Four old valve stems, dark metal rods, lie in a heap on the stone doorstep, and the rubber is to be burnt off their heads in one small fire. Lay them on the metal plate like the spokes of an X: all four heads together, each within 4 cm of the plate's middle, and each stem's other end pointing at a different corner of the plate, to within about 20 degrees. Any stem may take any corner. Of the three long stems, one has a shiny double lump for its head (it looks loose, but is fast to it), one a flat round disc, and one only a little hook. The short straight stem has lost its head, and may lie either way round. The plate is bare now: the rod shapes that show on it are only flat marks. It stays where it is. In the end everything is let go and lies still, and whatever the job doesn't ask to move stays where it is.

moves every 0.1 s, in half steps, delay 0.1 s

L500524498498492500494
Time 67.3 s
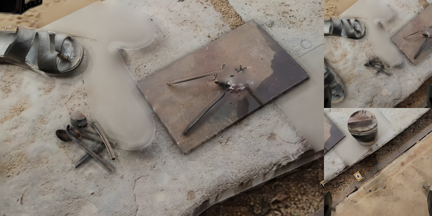C561 R580580307509589544598499482098 L445577331507588546598502482098

L499548494494482501494
L499584488490464500484
L497602480490450500487
L492622475487434499479
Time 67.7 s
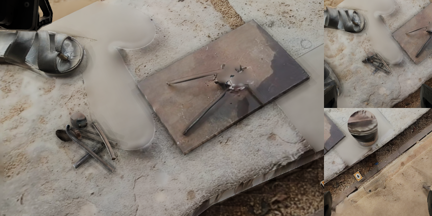C561 R580580307509589544598499482098 L446588331503591542599501489083

L488632474485424497485
L486638475485418495479
L488640476486416495485
L489640478488416495478
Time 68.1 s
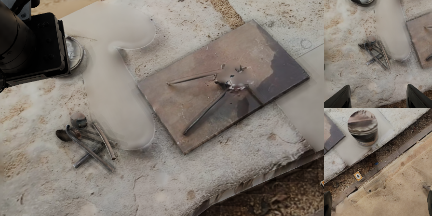C561 R580580307509589544598499482098 L446612327492595531598501522055

L491644478486416493485
L489646480486418491479
L490646484487418489485
L486634493489428488491
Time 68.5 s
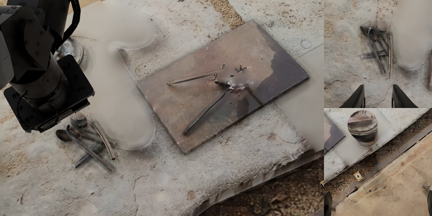C561 R580580307509589544598499482098 L445637324486597518582501557026

L484620500489438490500
L481598505494458493500
L482584504497474495500
L488562501497486497500
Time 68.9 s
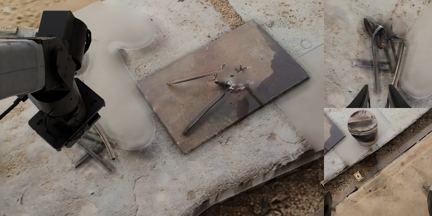C561 R580580307509589544598499482098 L443657326486598511565501576021

L489548498495490497500
L493528496498492499500
L493514496498494499500
L495506495
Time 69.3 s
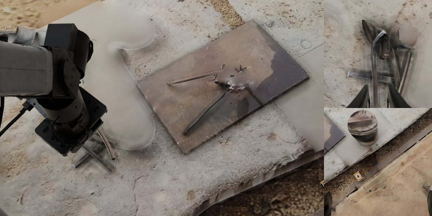C561 R580580307509589544598499482098 L442664327486599509562501578021

L495506495
L495506497
L495506497
L495506497
L495504497
L495504497
L495504497
L495504497
L495504497
L497504497
L498504499
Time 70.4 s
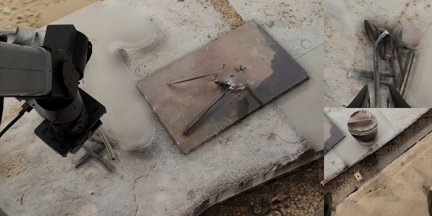C561 R580580307509589544598499482098 L442664326486599509562502579021

L499504496
L499502496
L498502499
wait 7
L500506498
L498512499499498502500
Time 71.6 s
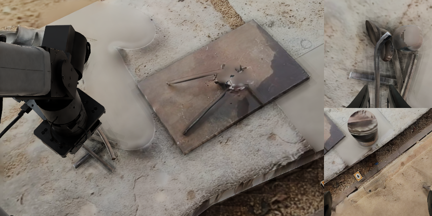C561 R580580307509589544598499482098 L442665326487599509561501579021

L497516497
L495516497497498505500
L492514500498498507500
L492510500498498507500
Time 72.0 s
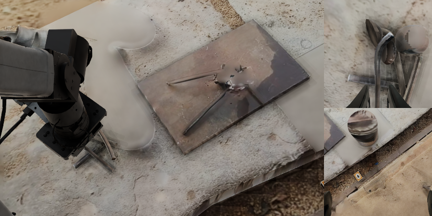C561 R580580307509589544598499482098 L442667326487599507560502580021

L490508502499498506500
L491508506502498508500
L489512507502500508500
L489514505500500508500
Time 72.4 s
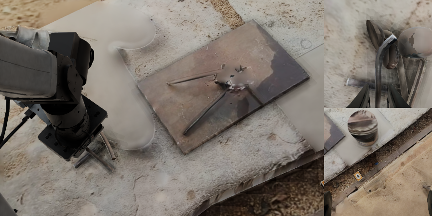C561 R580580307509589544598499482098 L441669326486599507559503581021

L490512500498500509500
L488512501498500509500
L489512505500500508500
L489512507502500508500
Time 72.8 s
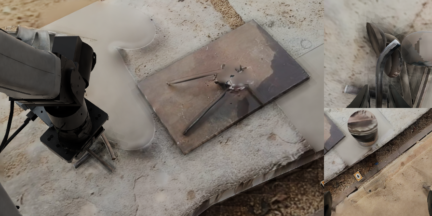C561 R580580307509589544598499482098 L441672326484599506559505581021

L491506504501500506500
L492500502499500506500
L492498500
L492498500
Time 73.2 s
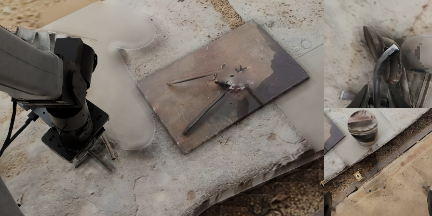C561 R580580307509589544598499482098 L440674327483598506559505581021

L492498500
L492498502
L492498502
L492498502
L492496502
L492496502
L494496501
L494496501
L496496501
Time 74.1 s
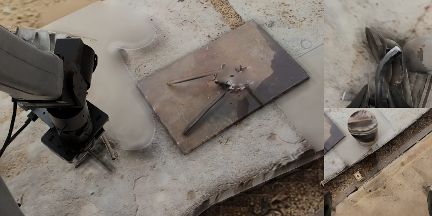C561 R580580307509589544598499482098 L440674327482598506558506581021

L496498501
L496498501
L496498501
L496498501
L496496501
L497498503
L499498502
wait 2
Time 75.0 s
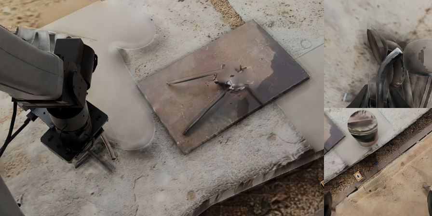C561 R580580307509589544598499482098 L439674327481598506558506581021

L500498502500502500480
L500498502500502500480
hold
L500498502500500500495
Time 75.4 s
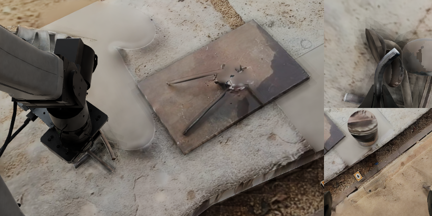C561 R580580307509589544598499482098 L439674327481598506558506581006

L500498502500500500495
L500466502502500501495
L500436502504500501495
L512396507510514498495
L522370523515528494495
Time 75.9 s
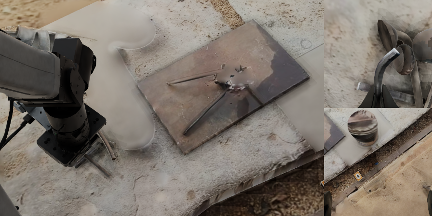C561 R580580307509589544598499482098 L439669323481598501558510581006

L564398544513554487495
L605434561510578481495
L642470559501594477495
L654486551494598477495
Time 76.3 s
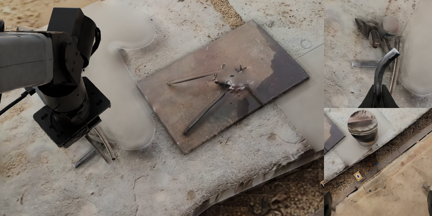C561 R580580307509589544598499482098 L448655327486599509576505564006

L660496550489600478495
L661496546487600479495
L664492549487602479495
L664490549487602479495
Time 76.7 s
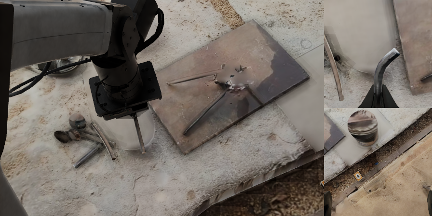C561 R580580307509589544598499482098 L471656335498600505598501521006

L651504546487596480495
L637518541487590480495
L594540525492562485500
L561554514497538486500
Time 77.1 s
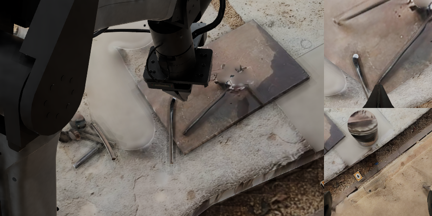C561 R580580307509589544598499482098 L492659342503600495597496477000

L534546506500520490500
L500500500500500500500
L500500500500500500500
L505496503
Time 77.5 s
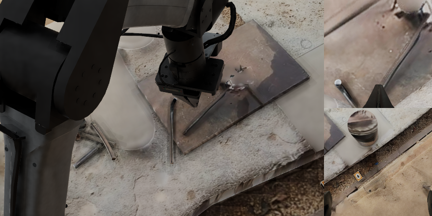C561 R580580307509589544598499482098 L494666343504600493595494469000

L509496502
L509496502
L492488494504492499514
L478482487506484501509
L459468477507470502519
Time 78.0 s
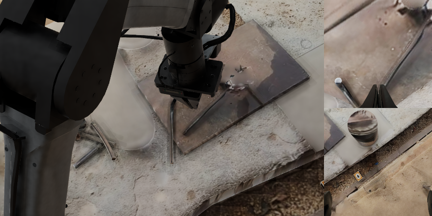C561 R580580307509589544598499482098 L493667341502600492595495470008

L451448485513460501512
L455450494517458502514
L460462495517460502508
L477486499511472502500
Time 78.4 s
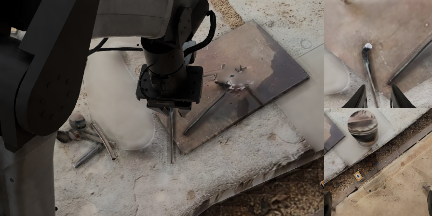C561 R580580307509589544598499482098 L485664337500600495599499487028

L491500504508482500500
L500504510507492496500
L501506504503496497500
hold
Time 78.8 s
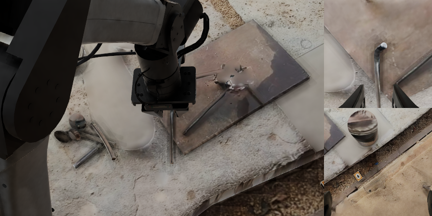C561 R580580307509589544598499482098 L483664337499600499600500496030

hold
hold
hold
hold
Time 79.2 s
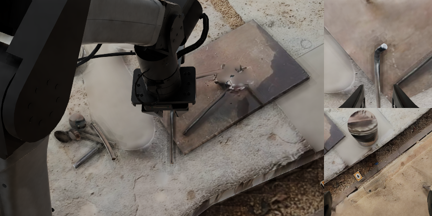C561 R580580307509589544598499482098 L483664337500600499600500496030

hold
hold
hold
L500504500500498498500
L498510500497498497500
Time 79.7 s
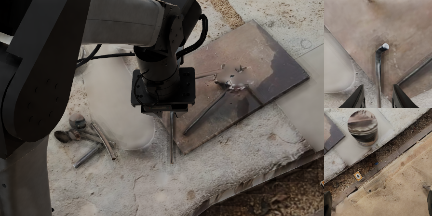C561 R580580307509589544598499482098 L482665337500600499600500497030

L496514501495496497500
L498518499493496496500
L501522498493498498500
L506522499
